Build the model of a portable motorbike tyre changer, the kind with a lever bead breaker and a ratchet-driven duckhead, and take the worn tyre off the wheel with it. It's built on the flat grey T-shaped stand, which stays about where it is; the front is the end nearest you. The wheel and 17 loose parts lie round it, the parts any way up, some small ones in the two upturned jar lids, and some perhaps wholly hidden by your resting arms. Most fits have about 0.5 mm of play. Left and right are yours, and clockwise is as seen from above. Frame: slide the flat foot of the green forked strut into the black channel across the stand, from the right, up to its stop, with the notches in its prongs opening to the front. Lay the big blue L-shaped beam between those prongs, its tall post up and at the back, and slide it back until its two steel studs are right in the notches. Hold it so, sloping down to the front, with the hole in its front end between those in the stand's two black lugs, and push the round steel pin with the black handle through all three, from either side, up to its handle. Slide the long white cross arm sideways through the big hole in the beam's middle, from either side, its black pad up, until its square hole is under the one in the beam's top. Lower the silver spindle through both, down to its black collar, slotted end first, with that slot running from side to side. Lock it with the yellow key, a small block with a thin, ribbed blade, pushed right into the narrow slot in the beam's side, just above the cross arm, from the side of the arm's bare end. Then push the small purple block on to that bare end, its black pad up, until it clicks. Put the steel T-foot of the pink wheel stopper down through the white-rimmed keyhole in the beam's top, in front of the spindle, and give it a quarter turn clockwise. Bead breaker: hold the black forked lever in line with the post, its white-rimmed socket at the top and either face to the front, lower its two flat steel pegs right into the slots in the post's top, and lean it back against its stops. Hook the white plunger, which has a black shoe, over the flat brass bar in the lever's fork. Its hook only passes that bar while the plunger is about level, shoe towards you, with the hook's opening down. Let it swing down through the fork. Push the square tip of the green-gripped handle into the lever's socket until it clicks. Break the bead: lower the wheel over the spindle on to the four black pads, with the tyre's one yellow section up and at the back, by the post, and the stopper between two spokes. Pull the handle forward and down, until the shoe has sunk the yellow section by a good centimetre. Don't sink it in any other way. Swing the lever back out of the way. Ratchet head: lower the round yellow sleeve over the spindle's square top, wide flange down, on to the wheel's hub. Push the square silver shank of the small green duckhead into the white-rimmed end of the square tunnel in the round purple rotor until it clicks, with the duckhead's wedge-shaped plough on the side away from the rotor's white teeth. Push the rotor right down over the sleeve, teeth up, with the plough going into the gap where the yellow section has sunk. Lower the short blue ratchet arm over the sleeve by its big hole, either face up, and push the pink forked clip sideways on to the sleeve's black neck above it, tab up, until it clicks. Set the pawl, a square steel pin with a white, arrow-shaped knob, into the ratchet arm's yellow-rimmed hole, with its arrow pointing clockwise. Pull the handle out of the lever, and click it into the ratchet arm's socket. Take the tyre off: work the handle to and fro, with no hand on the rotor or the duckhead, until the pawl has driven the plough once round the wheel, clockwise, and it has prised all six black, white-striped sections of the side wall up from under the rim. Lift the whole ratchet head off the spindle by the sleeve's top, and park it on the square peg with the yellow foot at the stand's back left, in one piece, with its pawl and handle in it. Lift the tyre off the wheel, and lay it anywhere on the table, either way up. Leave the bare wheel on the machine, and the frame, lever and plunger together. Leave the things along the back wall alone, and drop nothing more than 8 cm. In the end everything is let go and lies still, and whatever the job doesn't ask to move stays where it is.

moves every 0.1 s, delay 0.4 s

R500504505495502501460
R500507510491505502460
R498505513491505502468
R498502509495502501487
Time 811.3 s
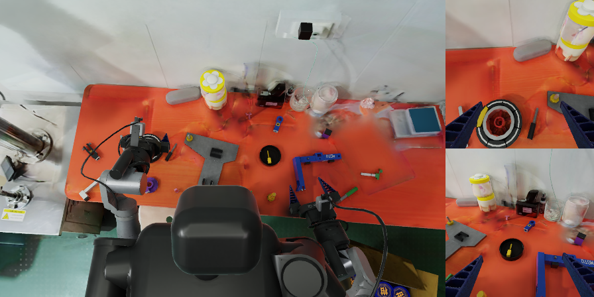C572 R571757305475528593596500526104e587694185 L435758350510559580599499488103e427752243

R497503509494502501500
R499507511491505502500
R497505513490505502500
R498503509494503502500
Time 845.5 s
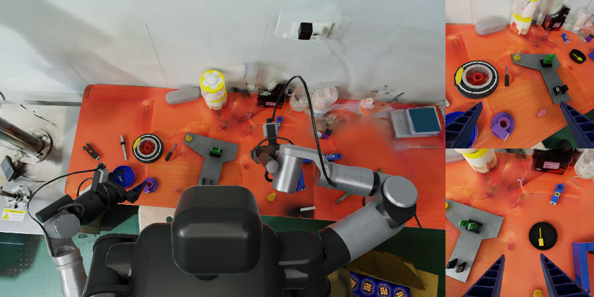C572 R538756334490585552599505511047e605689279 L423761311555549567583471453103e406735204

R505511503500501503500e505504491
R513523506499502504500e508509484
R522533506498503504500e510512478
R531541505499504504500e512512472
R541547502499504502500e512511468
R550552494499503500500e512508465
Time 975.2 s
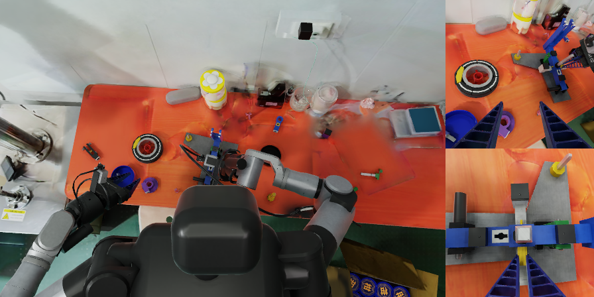C572 R496798332457585530523478595011e582724284 L423761310555550567584471453049e377694205

R500500499
hold
hold
R500500500500500500514
R500500500500500500513
R500500500500500500510
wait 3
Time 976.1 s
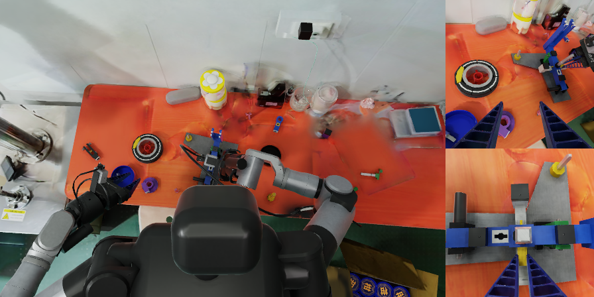C572 R496798332456585530523478595017e582724284 L423761310555550567584471453049e377694205

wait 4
R505491496500500500525
R510482493500500500525
R511477493500500500514
R510478493
R505486497
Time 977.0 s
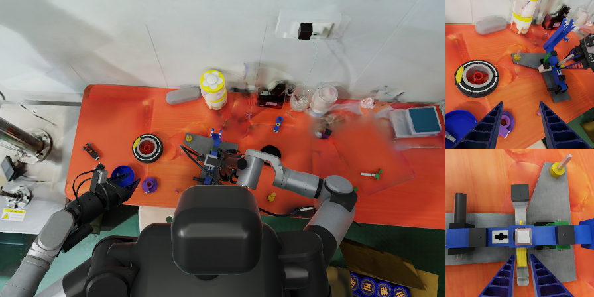C572 R497797332457585530523478595028e583724284 L423761310555550567584471453049e377694205

R500494500
hold
hold
hold
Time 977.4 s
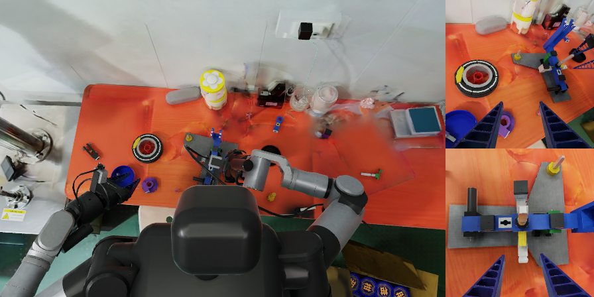C572 R501790329457585530523479595047e588720283 L423761310555550567584471453049e377694205

R504499507500504500500e501501499
R519500526500513501500e502501497
R541502550500525502500e504502494
R567504567499537502500e505503492
R590504572498546503500e506503491
R612504567498553505500e507503489
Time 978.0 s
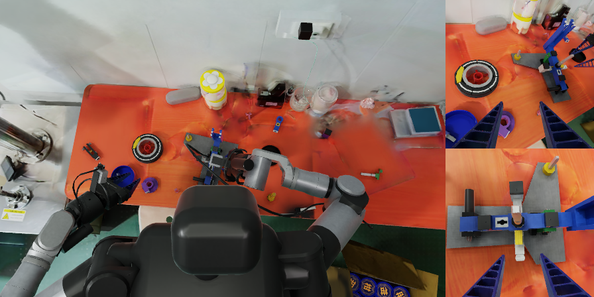C572 R502789331458585532528479594047e588719283 L423761310555550567584471453049e377694205

R628506553498556506500e508503487
R636508533497557507500e508503487
R634510512497555508500e508502487
R623511494498550508500e508501487
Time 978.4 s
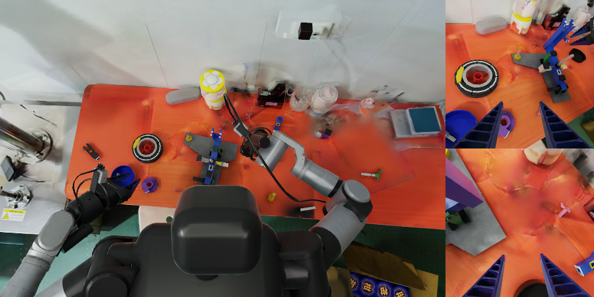C572 R531789358477584549574483565047e590720280 L423761310555550567584471453049e377694205

R604512481498543506500e507501488
R577511478499532505500e505501491
R545508484499519503500e503501494
R519504492499508501500e501500497
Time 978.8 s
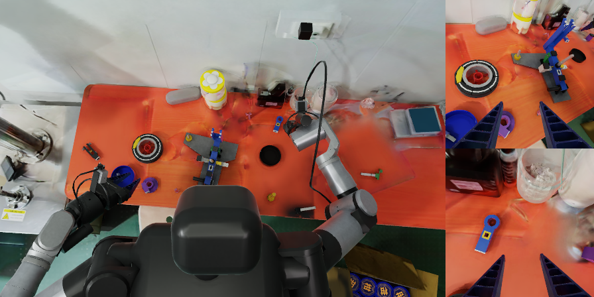C572 R584792371509585552599495492047e594721275 L423761310555550567584471453049e377694205

R504502497
hold
hold
hold
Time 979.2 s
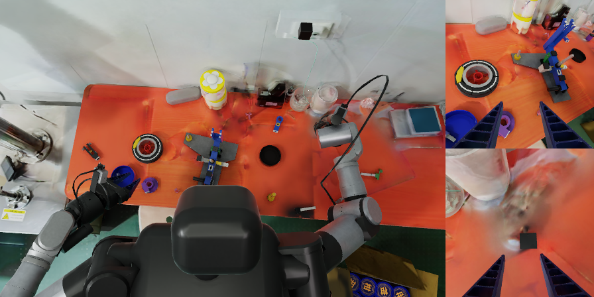C572 R610795364523587544589500454047e596721272 L423761310555550567584471453049e377694205

R502504501
R504508502
R504509503500499500500
R503508502
R502507502
R501507502
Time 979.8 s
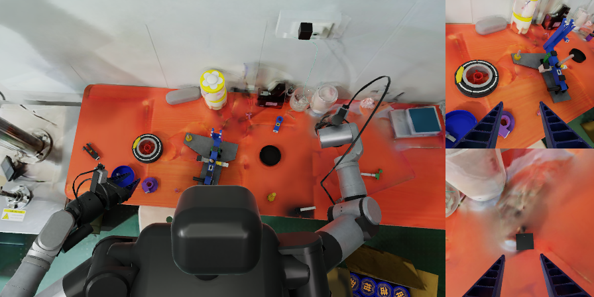C572 R611796364523587544588500453047e595721272 L423761310555550567584471453049e377694205

R501506502
R501506502
R501505502
R500503501
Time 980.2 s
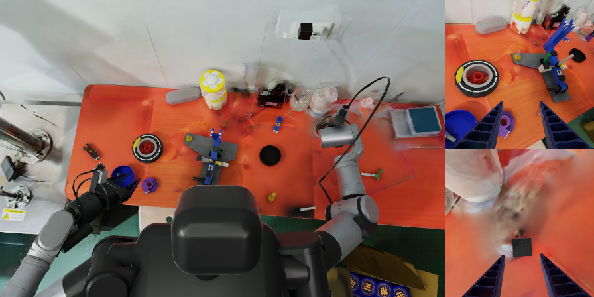C572 R613799365523587544589500454047e594722274 L423761310555550567584471453049e377694205

R500503501
R500504502
R500505502
R500505502
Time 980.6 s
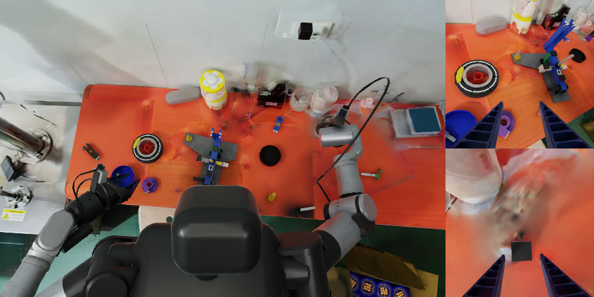C572 R614801366523587544589500454047e593722275 L423761310555550567584471453049e377694205

R500505503
R500505502
R500505502
R500505502
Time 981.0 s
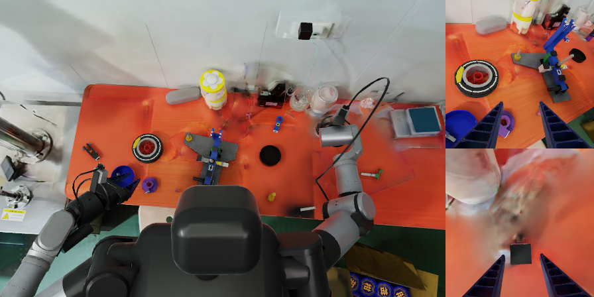C572 R614802367523587544589500454047e592722276 L423761310555550567584471453049e377694205

R500504502
R499503501
hold
hold
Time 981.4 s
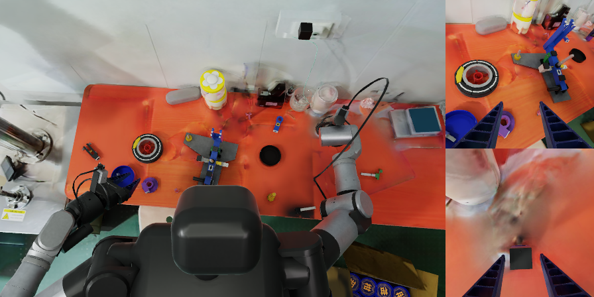C572 R615804368523587544589500454047e591723277 L423761310555550567584471453049e377694205

hold
hold
R500500501500499500460
R500500500500499500460
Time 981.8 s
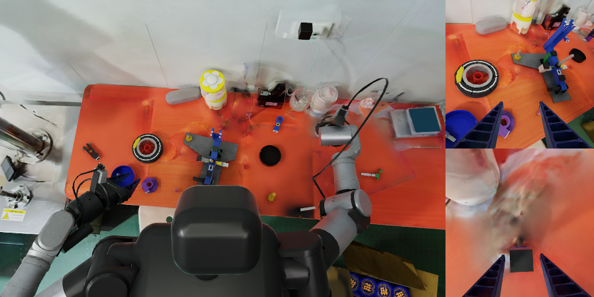C572 R615805368523587544589500454047e590723278 L423761310555550567584471453049e377694205

R500500500500500500467
R500500500500500500475
R501500499500500500475
R501500499500500500475
hold
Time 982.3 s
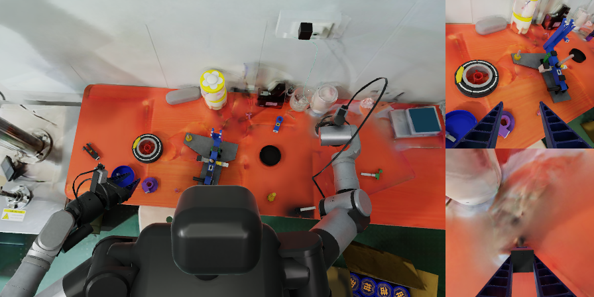C572 R615805368523587544589500454026e590723278 L423761310555550567584471453049e377694205

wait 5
R500485500
R500470500
R500477503
R499493502
hold
hold
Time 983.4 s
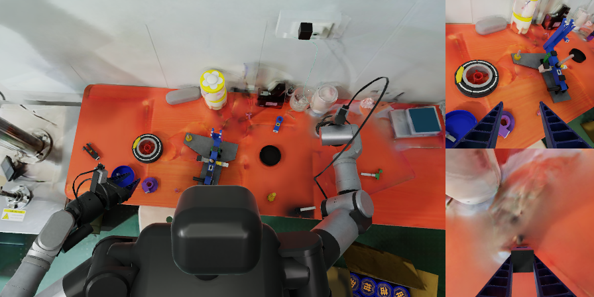C572 R615801367523587544589500454026e591722277 L423761310555550567584471453049e377694205

hold
R495500502500497499490e500500500
R482497507500490497490e500500499
R465494513501480495490e501500499
R447491515501470493490e502499498
R430492511501463491490e502499498
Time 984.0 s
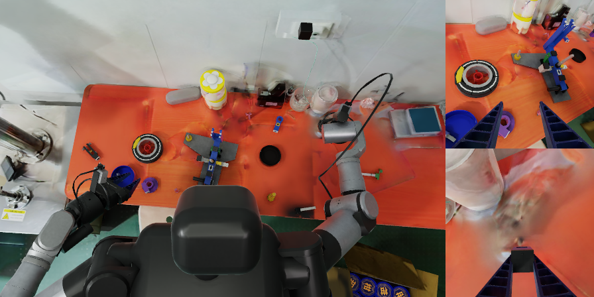C572 R615797368523587545589500455026e593720276 L423761310555550567584471453049e377694205

R414496502501458490490e502499497
R402500489500453491490e503499497
R395504473500451492490e503499497
R395505457500451493490e504499496
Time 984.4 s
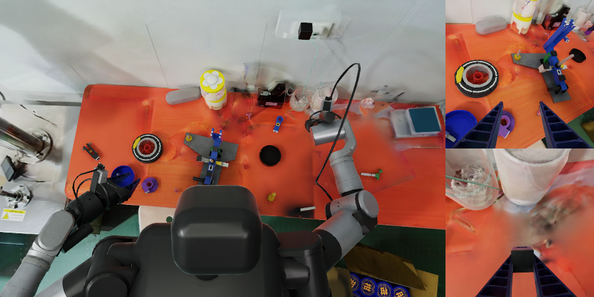C572 R598794373514585551599492487026e594720276 L423761310555550567584471453049e377694205

R399506442500452495490e503499496
R410505433500457498490e504499496
R423504430499462500490e503499496
R439501435499468501490e502499497
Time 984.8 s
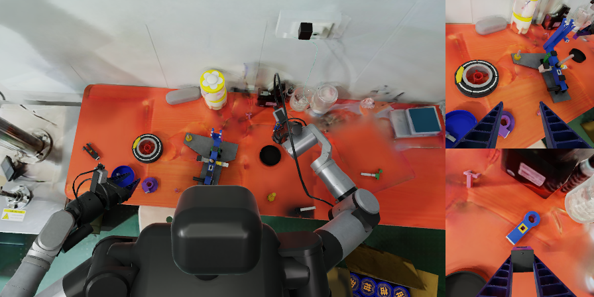C572 R558795366488584553583479551026e595720275 L423761310555550567584471453049e377694205

R458499448499476501490e502499498
R476499467499486501490e501499499
R491499488500495501490e501500499
R499500498
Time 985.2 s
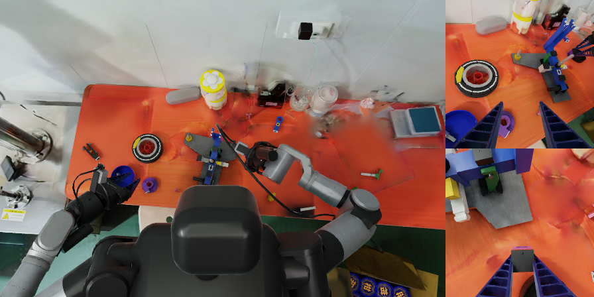C572 R523796339463585538539478589026e596720273 L423761310555550567584471453049e377694205

hold
hold
hold
hold
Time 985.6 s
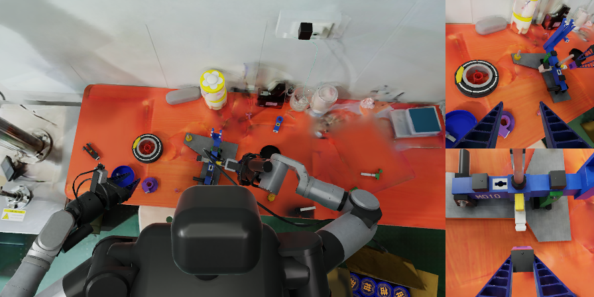C572 R514796327456585530523479595026e596720273 L423761310555550567584471453049e377694205

R498500502
R496500502500500499490
R495501502
R497501502
R497501501
R496501502
R494501502500500499490
